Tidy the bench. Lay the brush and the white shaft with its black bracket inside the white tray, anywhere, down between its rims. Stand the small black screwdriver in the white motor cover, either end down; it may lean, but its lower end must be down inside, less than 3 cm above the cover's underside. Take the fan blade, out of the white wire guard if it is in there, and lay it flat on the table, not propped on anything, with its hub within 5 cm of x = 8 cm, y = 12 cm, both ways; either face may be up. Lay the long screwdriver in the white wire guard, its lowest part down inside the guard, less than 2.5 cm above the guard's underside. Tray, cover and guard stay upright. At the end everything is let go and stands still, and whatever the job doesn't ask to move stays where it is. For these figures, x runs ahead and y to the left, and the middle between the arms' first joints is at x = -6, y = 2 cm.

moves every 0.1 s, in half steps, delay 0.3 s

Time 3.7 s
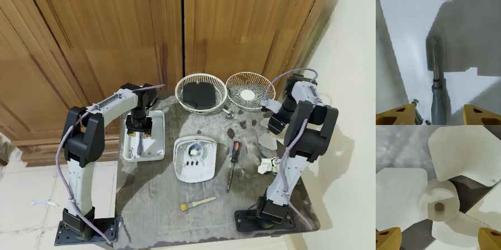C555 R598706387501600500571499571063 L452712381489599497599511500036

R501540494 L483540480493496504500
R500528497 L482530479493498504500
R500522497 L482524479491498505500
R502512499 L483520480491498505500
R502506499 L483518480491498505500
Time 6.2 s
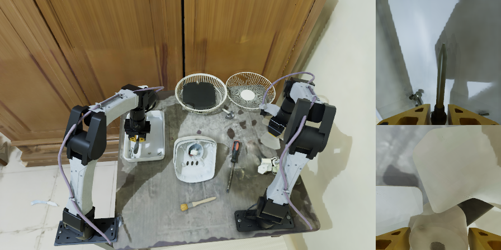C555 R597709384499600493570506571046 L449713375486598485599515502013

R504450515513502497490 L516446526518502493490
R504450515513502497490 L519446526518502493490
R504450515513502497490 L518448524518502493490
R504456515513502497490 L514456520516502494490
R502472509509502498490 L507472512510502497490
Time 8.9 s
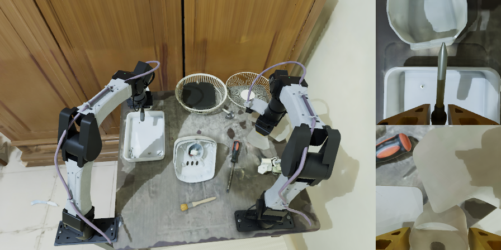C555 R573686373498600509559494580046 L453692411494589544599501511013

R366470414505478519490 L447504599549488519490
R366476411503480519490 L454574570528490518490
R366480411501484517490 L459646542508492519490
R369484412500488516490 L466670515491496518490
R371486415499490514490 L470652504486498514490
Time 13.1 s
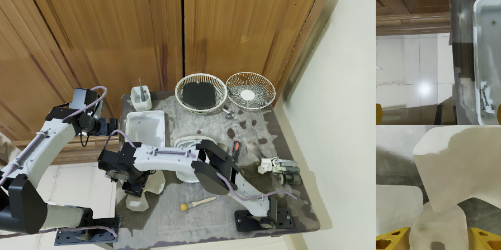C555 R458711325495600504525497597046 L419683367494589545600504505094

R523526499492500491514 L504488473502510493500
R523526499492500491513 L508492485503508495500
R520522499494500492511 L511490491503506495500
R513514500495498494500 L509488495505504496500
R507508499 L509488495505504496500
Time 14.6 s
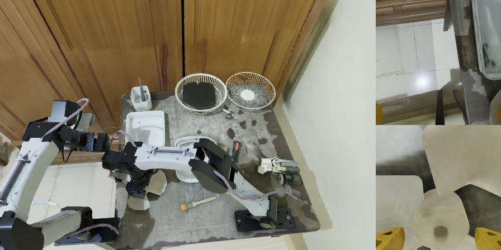C555 R460715326499600501524500597057 L416680353501591541600500497094

R483450504501504504500
R474424509503506510500
R506396513508518519500 L510500497
R541384518511530525500 L521502491500504500500
R593376521513546528500 L553510474498512501500
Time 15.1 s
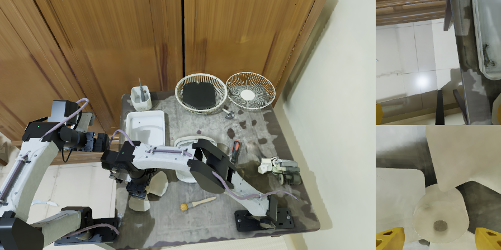C555 R462713325504600498524501597057 L416680353501591541600500497094

R611364530519556539500 L580518459496520501500
R628378531523566540500 L606530440491530502500
R638398534526574538500 L617536434490534503500
R645422540531580531500 L626538429488540505487
R648432549536584530500 L626538429490544506487
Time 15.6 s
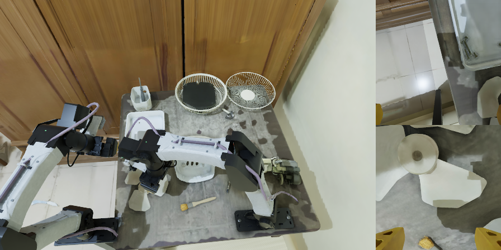C555 R481694327491600503547502588057 L429681347509591540598499481094

R651444559540588529500 L623540429489548509481
R653452565544590528500 L623544432489550512487
R657468575548590523496 L627540433491552511480
R654482582549590519500 L632534437493556511486
R649506594550586513500 L640524440497556505482
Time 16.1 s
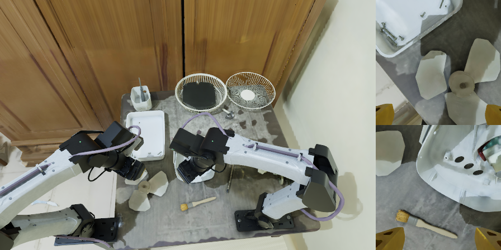C555 R513685332482595526584501555057 L458687331519595526582499443069

R643522599549582506500 L646522441497558503487
R627548602544574500500 L642534439498556504494
R611568602542566494500 L641544437498556504500
R582578585534554490500 L615560448498546504500
R562584568525544487500 L593570459498538501500
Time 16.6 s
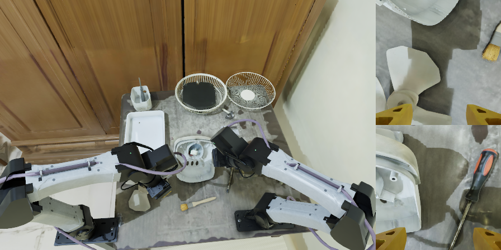C555 R538690348494585553600502508054 L482695319519597514556501417043

R538560546519530489500 L558560475498524501500
R530536530514524491500 L534544485500516500500
R521502519515516496500 L522520492500510497500
R516486516516514497500 L514510491502508499500
R516478513514512498500 L507512489
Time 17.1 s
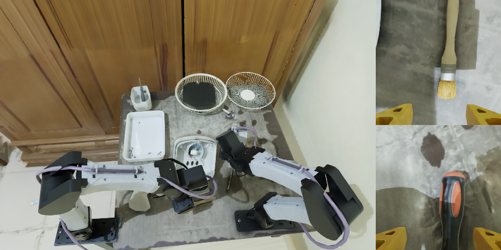C555 R548711363513577563598499480054 L500709311518598507533500406043

R513478513514510498500 L508512491
R512478514514510498500 L508510491
R512478514514510498500 L508510491
R511480509513508500500 L505508493
R508484506508506501500 L505504496
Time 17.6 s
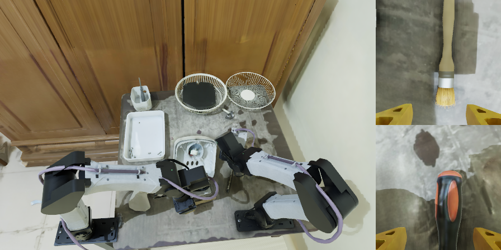C555 R549712363516576564597499478054 L501710311519598507531500405043

R504488505506502501500
R500494503
hold
hold
hold
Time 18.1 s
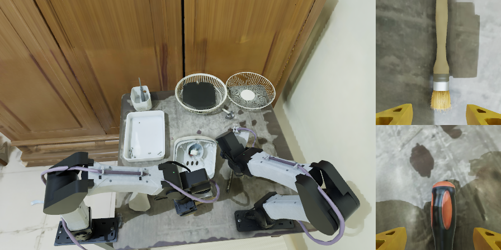C555 R550710365518572567597499474054 L502711310519598506530500404043

R501508504500500500500 L503508500
R504516507500502500500 L506516501
R509536511497504500500 L506532501
R515554511493504498500 L506546501
R514556507492502496500 L499550498
R510552502491498495500 L489550496498500507500
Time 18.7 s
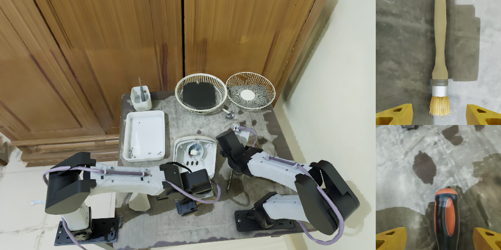C555 R550709367518570569596503473054 L504712310521598507529500404043

R503544500491494495500 L486542496498500507500
R502540499492494496500 L485536497498500507500
R499530496490494498500 L483526496
R498524491490494498500 L483518496
R495518494492494499500 L485514497
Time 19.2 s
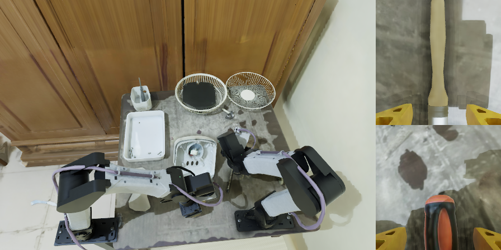C555 R553717370521569569595502469054 L507719311522597507529500404043

R495516494492494499500 L485512497
R495516494492494499500 L485512497
R495514494492494499500 L485512497
R496512495494494499460 L487510497500500503460
R497508497497496500460 L492506499498500501460
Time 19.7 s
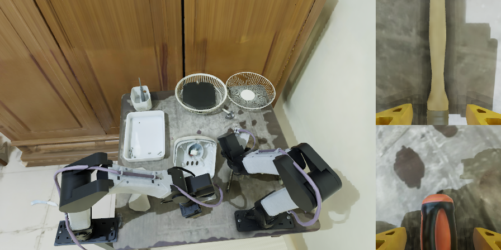C555 R553719370521570568595501469054 L506720311521598507529500404043

R497506497497498500468 L496502498500500500484
R500504497497500500472 L496502498498500501485
R500504497497500500472 L496502498498500501485
R500504497497500500472 L496502498498500501485
R499494498 L499492498
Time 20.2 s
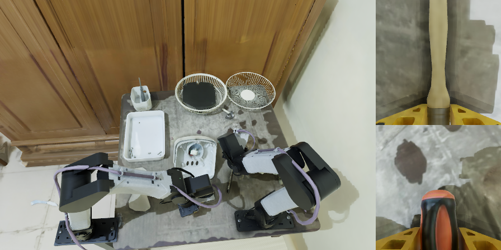C555 R553720370520571567596500471029 L505721311519598507529501404016

R498486501 L500484500
R494462499 L500462500
R492442496 L503440500
R484420490509500505490 L503418500
R475400495518502509490 L513398503503500487490
R471404506522502510490 L525398505503500482490
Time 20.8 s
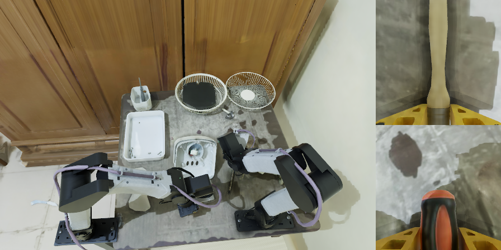C555 R554720367522575562596495471029 L503721310516599506529501404016

R479418512522506510490 L532408507505500478490
R487438516519508507490 L530432508504500483490
R490450519519508505490 L526448507504500486490
R491454523519506505490 L529452507504500486490
R492456525519506505490 L529454507504500486490
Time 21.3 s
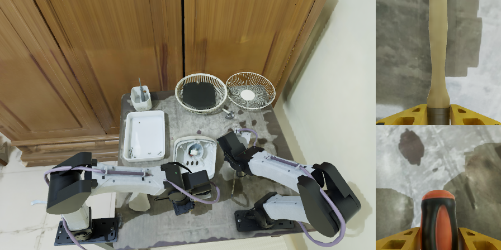C555 R552711361520577560596496474029 L499711309513599505529501404017

R494456524518506503490 L529454507504500486490
R494456524518504503490 L528454508504500486490
R494462521515504503490 L524462506503500487490
R496476511510502502490 L514474504502500490490
R497490505 L504490502
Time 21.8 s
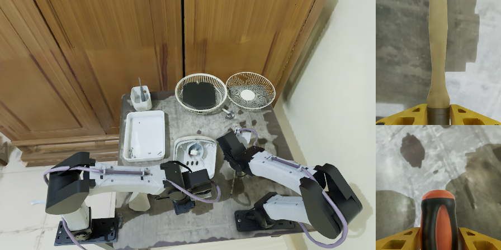C555 R552709362520575562596497472029 L501709309515599505529501404017

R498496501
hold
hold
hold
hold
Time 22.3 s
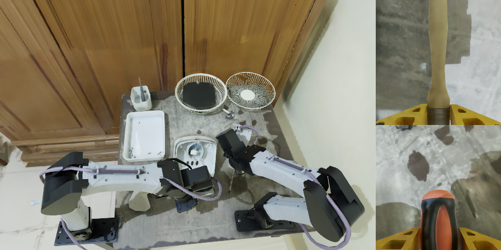C555 R551705364521572566596500471029 L503705310519598506529500404017

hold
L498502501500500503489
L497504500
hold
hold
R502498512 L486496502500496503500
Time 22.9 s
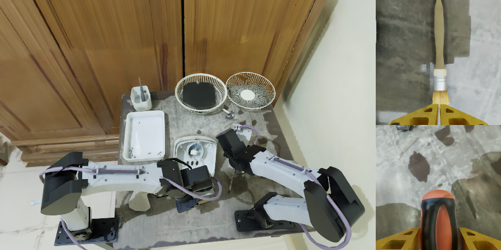C555 R551705364520572566596500471029 L503705310520598506529500404000

R506494523 L474490503500494503500
R515486552497496500490 L443474513500484500500
R526486578493494498490 L410460520500476500500
R533482605487488497490 L376454536498458501500
R536484621485482497490 L362452547498446501500
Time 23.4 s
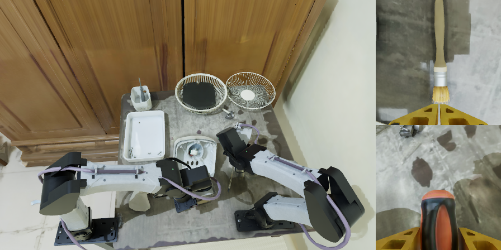C555 R552703368520570568595503469029 L501703310520598506529500404000

R535484632485476497490 L358458561500436503500
R531488633484474500490 L359466571500430503500
R530494636483472501490 L367482590498426504500
R530498636483472501490 L376494604498424504500
R532508635481472503490 L397516620498426507500
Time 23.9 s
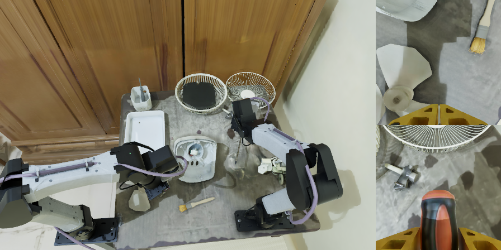C555 R561696391520572566595501469029 L477691318519598511555499417000

R532512635483472504490 L415530629495426507500
R535520635485474504490 L442548640497428505500
R535526635487476503490 L464554650498430501500
R535544632487478503490 L480566647498434501500
R534558631488478505490 L484578643498434501500
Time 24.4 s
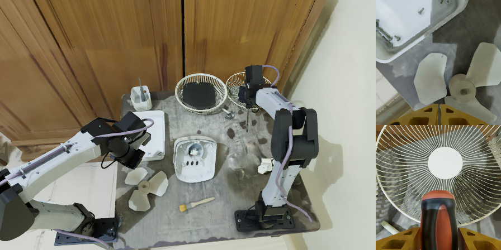C555 R569693422514578561598499480029 L455690342510598518590499456000

R529582606488480505490 L491592620498442501500
R524600582490484506490 L492602600500448503500
R513600544490488506490 L493592560498462504500
R504592520491490505490 L491580533498474504500
R502570506494492505490 L490560516500484503500
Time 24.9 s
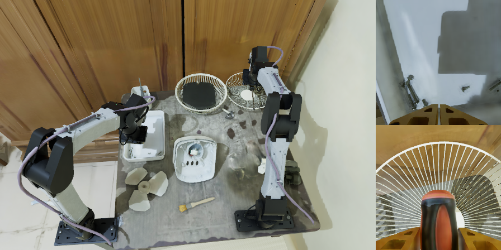C555 R577701452509581559599497489029 L452708373502598521600498496000

R502556506497494505490 L487554506498488504500
R502546499494494505490 L481550493492490506500
R504550492491496505490 L477546485491492508500
R504550492491496505490 L478538487492492506500
R504546492491496505490 L480534488492492506500
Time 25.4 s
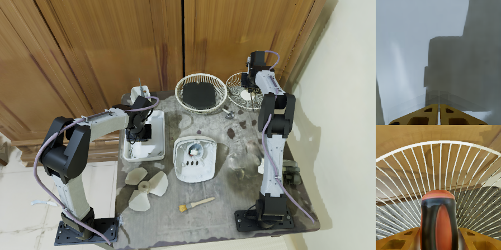C555 R577709456507581559600498491029 L454715379502597524600497504000

R504544489491496505532 L480532488492492506533
R504546489491496505532 L480532488492492506533
R505540491491496505525 L484526490494494505519
R504536489493498504500 L492516494
R502528490494498502500 L496506498
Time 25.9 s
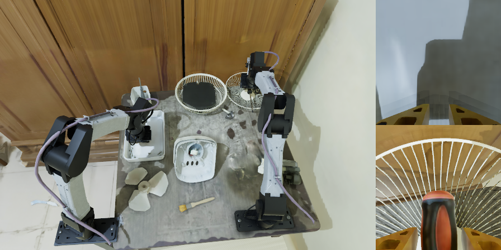C555 R577711456506581559600498492058 L452719378500598522600499506033

R498514491
R497504497
hold
hold
hold
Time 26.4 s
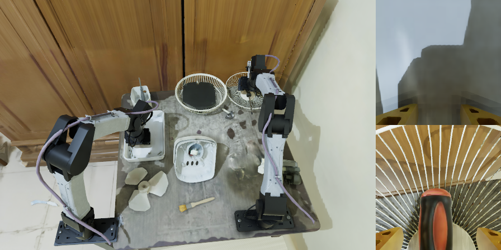C555 R578715455504583556600500493060 L451721377498598520600500507033

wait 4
R500484500 L503486500
R500470500 L503474500
R499444496498502501500 L504448502
R499414498 L509420508503504497500
R487382487499512506500 L528386500508516494500
R475370464495520509500 L546356490512526493500
R452382430487534519495 L570348462512542490500
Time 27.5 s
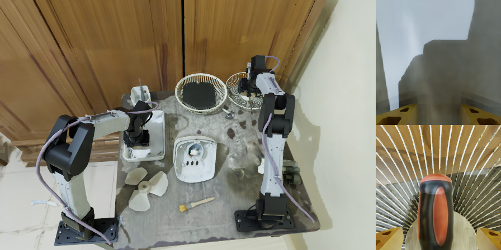C555 R578714452504586550600500493060 L449720373495599513600504507033

R427388407484544524495 L594358437510556487500
R409400391483554533490 L607380413504566489500
R404426379480562538493 L610398401501572489500
R408464374476564543493 L613418392499576490505
R409490373476564546495 L613428385497578490505
